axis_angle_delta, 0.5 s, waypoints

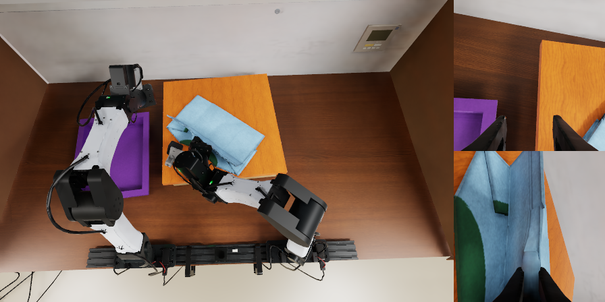R 357 73 164, 92 15 -35, 38 -32 87, 11. L 511 243 222, 69 0 -72, 13 -98 13, 35. Camera -33 -29 918, 42 0 -91, -3 -100 -1

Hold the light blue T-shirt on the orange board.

right position: -0.6 0.4 -0.4; rotation: -0.81 -0.58 -0.03 4.7; gripper: 0.0
left position: 0.0 0.0 0.0; rotation: 0.00 0.99 -0.14 0.1; gripper: 3.6
